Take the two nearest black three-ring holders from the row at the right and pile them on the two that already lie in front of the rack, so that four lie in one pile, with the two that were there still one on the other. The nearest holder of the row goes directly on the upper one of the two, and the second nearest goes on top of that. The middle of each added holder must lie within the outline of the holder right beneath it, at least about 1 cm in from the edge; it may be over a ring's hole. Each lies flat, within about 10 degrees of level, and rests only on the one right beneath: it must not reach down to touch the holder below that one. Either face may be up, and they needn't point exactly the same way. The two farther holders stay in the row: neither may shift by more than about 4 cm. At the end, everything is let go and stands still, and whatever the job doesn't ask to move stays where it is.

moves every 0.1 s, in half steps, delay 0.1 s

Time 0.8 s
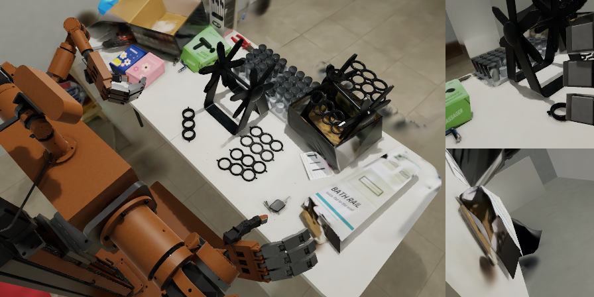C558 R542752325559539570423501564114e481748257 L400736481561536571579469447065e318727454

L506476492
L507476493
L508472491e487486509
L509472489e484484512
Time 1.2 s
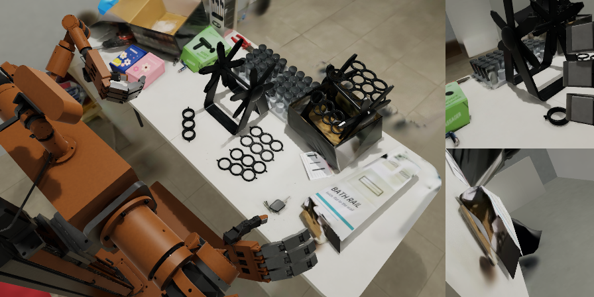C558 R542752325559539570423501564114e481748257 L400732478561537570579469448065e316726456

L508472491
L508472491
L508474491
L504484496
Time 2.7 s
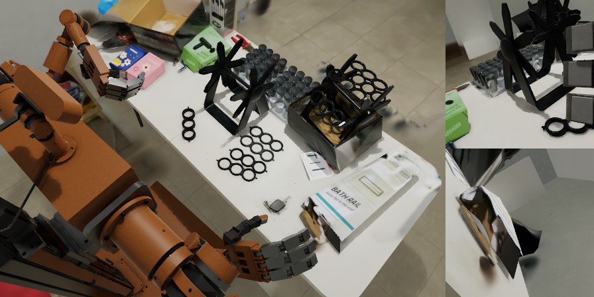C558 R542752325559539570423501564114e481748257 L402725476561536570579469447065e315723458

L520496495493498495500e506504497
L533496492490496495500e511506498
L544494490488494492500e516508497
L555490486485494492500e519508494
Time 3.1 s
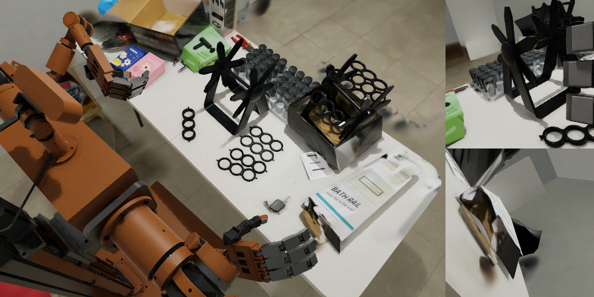C558 R542752325559539570423501564114e481748257 L408724474560538570579463451065e317724458

L562488482482492492500e523510496
L569486481478490490500e526512493
L578484479475490490500e530512492
L585482475474490489500e533510492
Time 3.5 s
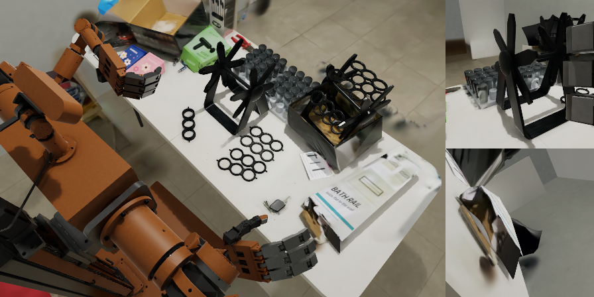C558 R542752325559539570423501564114e481748257 L422722471559544568579452463065e322726456

L589480471472490490500e536510492
L592480468469490493500e539510492
L595478466468490494500e541508492
L600480462465490497500e543508491
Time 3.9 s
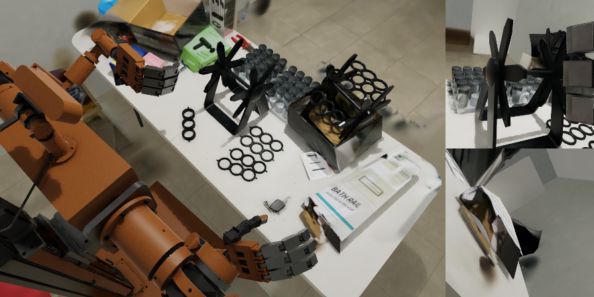C558 R542752325559539570423501564114e481748257 L441718464557555561578440481066e330729454

L601482457463490498500e546506488
L600482450465490499500e546506488
L601486445464490502500e547504487
L600490437464490505500e549502489
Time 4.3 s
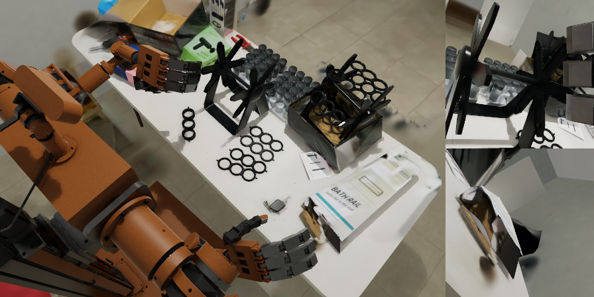C558 R542752325559539570423501564114e481748257 L463714454553570549578438504066e339730452

L597494432465492509500e552498489
L593498424467494511500e553496490
L590504417469492514500e552494489
L581510411472492517500e552492489
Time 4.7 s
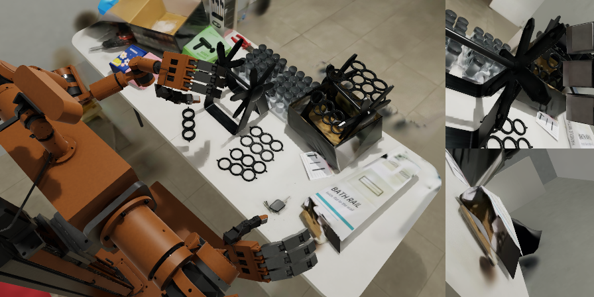C558 R542752325559539570423501564114e481748257 L484714439544584532582448525066e350730449

L574516409475494517500e552490489
L568522405478494520500e553486490
L559528401480494523500e552484489
L551534401485492522500e550484490
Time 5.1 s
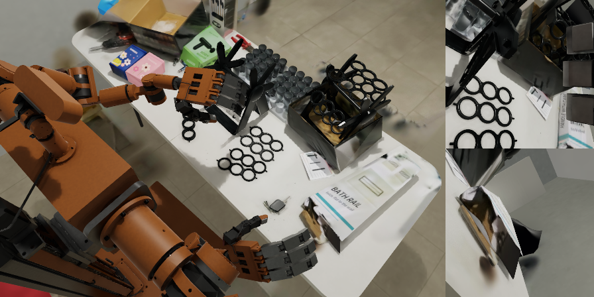C558 R542752325559539570423501564114e481748257 L499719419529594517586466537066e361727447

L541540405489492523500e547482490
L529544407492492524500e547480490
L520546418497490521500e544478490
L511550420499490523500e543476491
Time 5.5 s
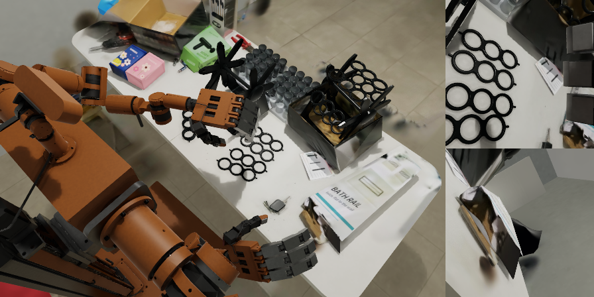C558 R542752325559539570423501564114e481748257 L507728399512599510588485545066e371723445

L505552431503490521500e543476491
L498550440505490517500e540476491
L493550450509488516500e537476491
L491546465512488513500e537474491
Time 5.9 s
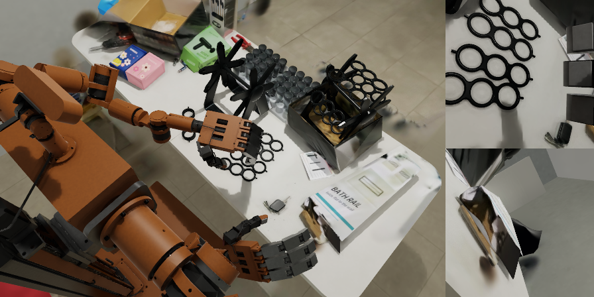C558 R542752325559539570423501564114e481748257 L507740384495599513585497552065e380718443

L489542472511488512500e535474491
L488540484514486509500e533474492
L486534491512486508500e530476492
L486528499514488506500e527476492
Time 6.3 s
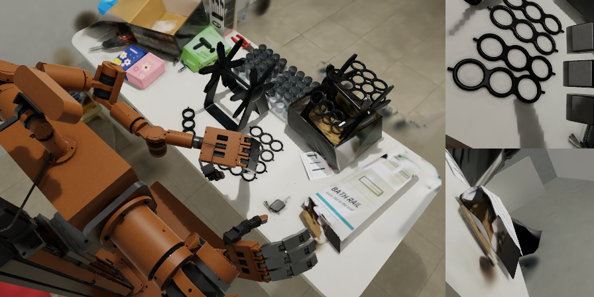C558 R542752325559539570423501564114e481748257 L504749379485597521580499560065e387713441

L487524504514490504500e525478491
L490520507513490502500e522480491
L490516509513490502500e522482491
L492510509511492501500e517484492
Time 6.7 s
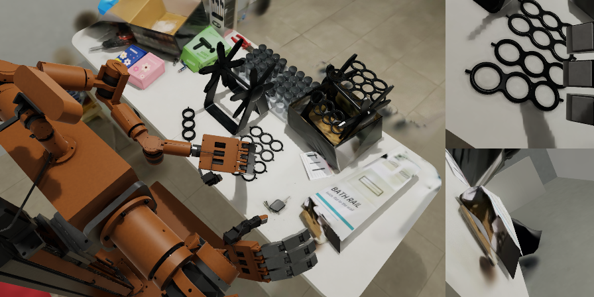C558 R542752325559539570423501564114e481748257 L502755380480594529575496566065e392709440

L494506508510492499500e513486494
L495506510507494499500e512488495
L497504505504496499500e507492499
L498502504e504496499
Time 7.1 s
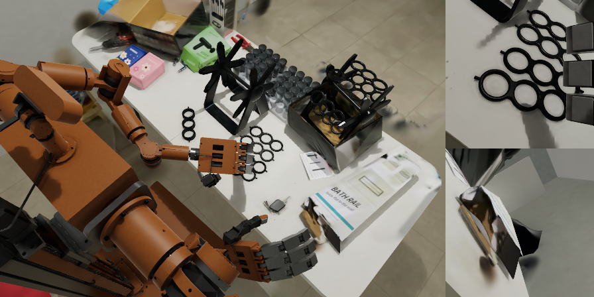C558 R542752325559539570423501564114e481748257 L500756382479592533571491569065e395706438

Le501498499
hold
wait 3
L500508508
L498518515
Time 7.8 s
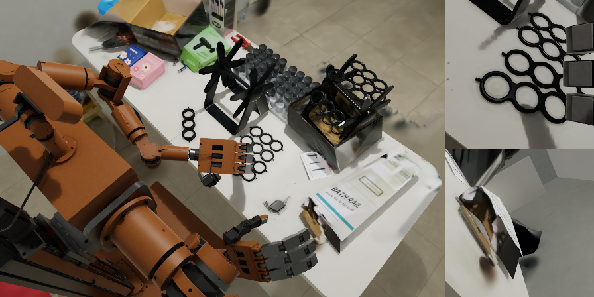C558 R542752325559539570423501564114e481748257 L500756383479592534571491570065e395706438

L499522517e479528500
L500522518e476532500
L498524515
L498522518
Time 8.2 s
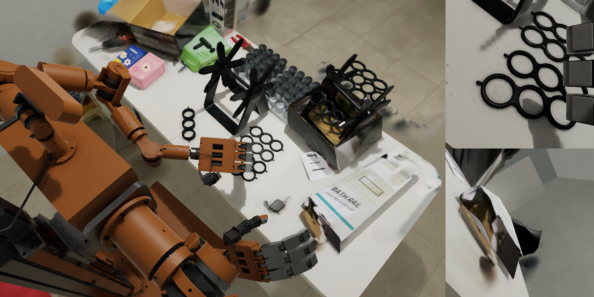C558 R542752325559539570423501564114e481748257 L500761386479592534571490570065e392709439

L499518517
L499520517
L499522517e480522499
L498522518e480524499
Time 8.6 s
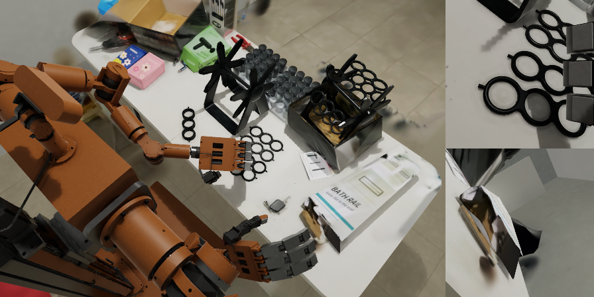C558 R542752325559539570423501564114e481748257 L500765390479592534571490570065e390711440

L498522518
L498522518
L498522518
L499520517
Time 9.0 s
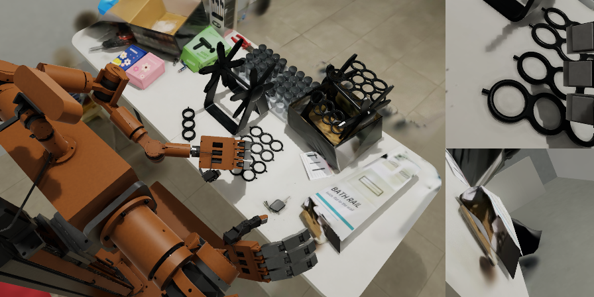C558 R542752325559539570423501564114e481748257 L500769394479592534571490570065e386714441

L500522508
L499526501e489522485
L500524500e488522484
L500522500
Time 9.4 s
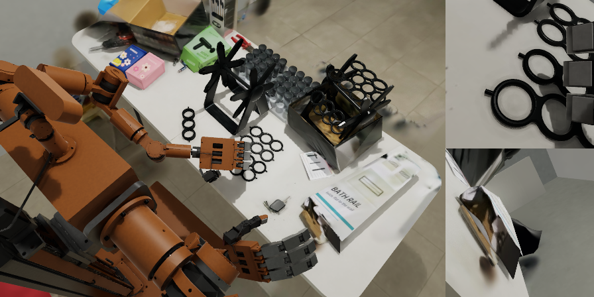C558 R542752325559539570423501564114e481748257 L500774395479592534571490570066e384717440

L500522500
L500518500
L500514500
L496506493
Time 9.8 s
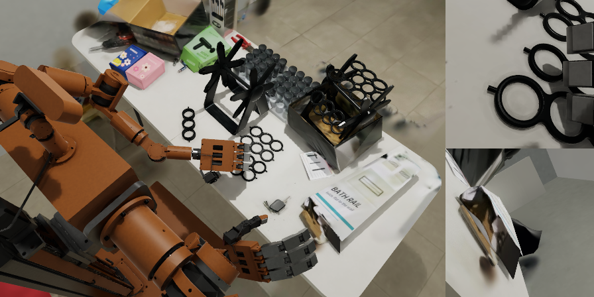C558 R542752325559539570423501564114e481748257 L500779396479592534571490570066e383719438

L492502485
L490500482e489518485
L488500481e488518484
L490502480
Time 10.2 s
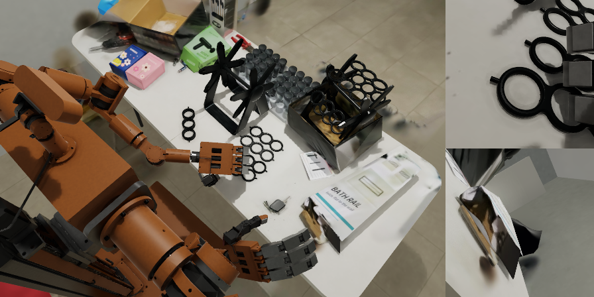C558 R542752325559539570423501564114e481748257 L498779392479592534571490570065e382721437

L491502484
L496496493
L501490501
L503480506
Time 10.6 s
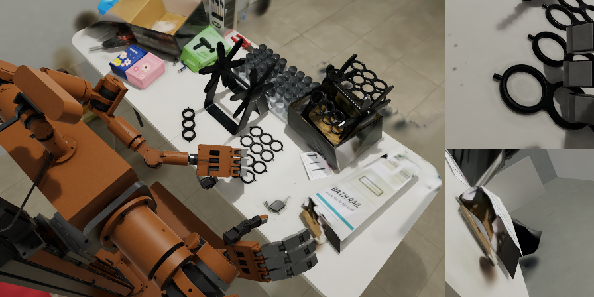C558 R542752325559539570423501564114e481748257 L497779391479592534571490570065e381722436

L504474507
L504474507e497500503
L501484504e493506498
L503484506
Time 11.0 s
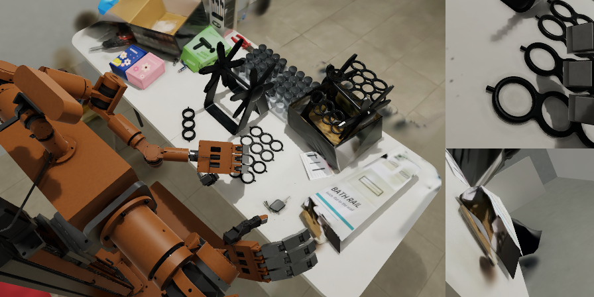C558 R542752325559539570423501564114e481748257 L498773392479592534571490570065e382721437

L505480509
L505476512
L505476512
L505482509
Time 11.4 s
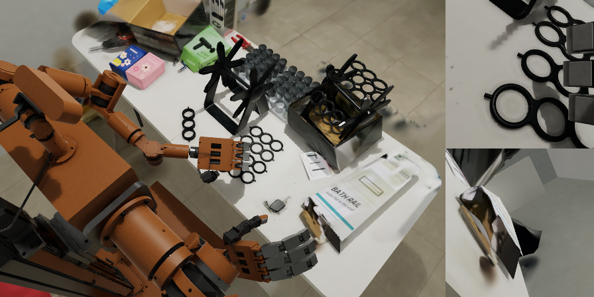C558 R542752325559539570423501564114e481748257 L499769393479592534571490570065e382720438

L501492504
hold
hold
hold
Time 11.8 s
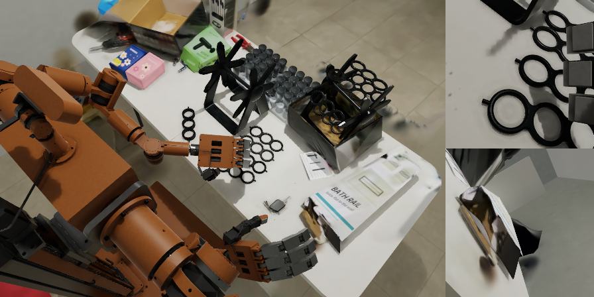C558 R542752325559539570423501564114e481748257 L499767394479592534571490570065e382719439

L511502506
L521504511
L522504510
L521502508
L518502508
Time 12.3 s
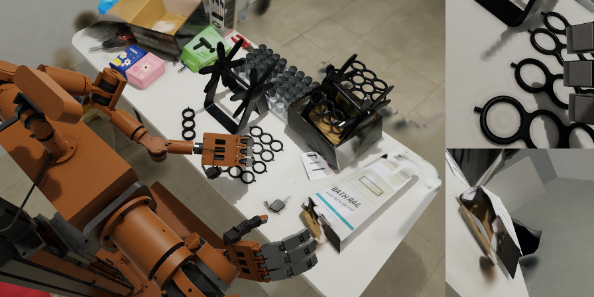C558 R542752325559539570423501564114e481748257 L502769396479592534571491570065e384718439

L517504507
L515502505
L512502505500502500500
L511502506
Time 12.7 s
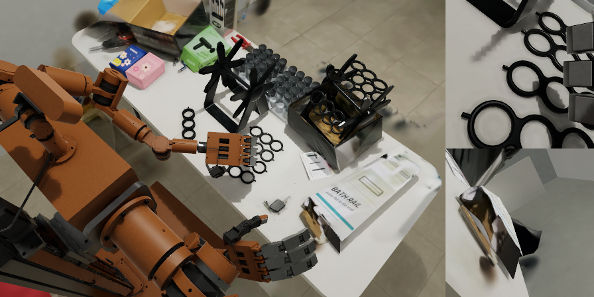C558 R542752325559539570423501564114e481748257 L506769398479592534571491570065e385718438

L510500505
L506504500e496510490
L501508499e492514488
L500510500
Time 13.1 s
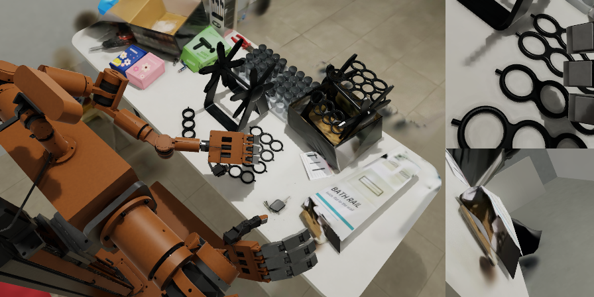C558 R542752325559539570423501564114e481748257 L508769399479592534571490570065e385718437

L500510500
L500508500
L499506499
L500506500
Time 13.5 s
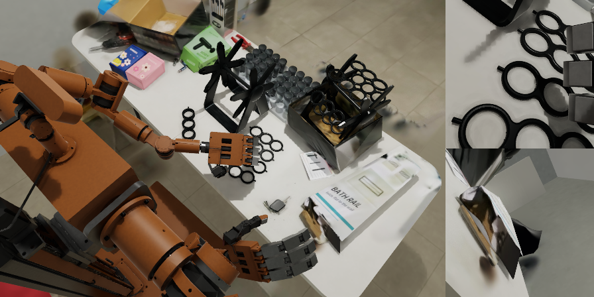C558 R542752325559539570423501564114e481748257 L508771399479592534571490569065e385719436

L500506500
L500504500
L500504500
L500504500
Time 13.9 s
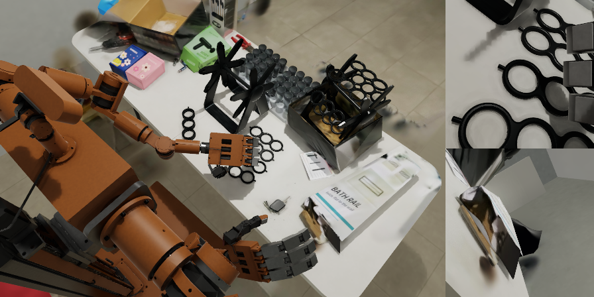C558 R542752325559539570423501564114e481748257 L508772399479592534571490569065e384720435

L499504499e493510493
L500504500e492512491
L500506500
L499506499
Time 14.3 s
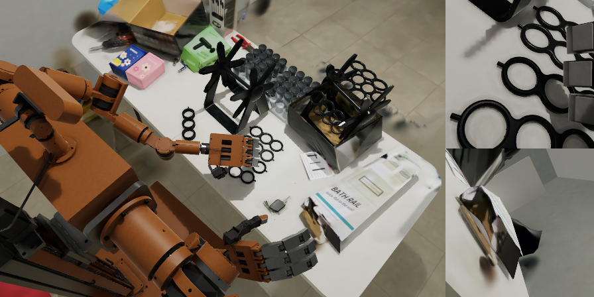C558 R542752325559539570423501564114e481748257 L508773398480592534571490569065e384721434

L499506499
L500504500
hold
hold
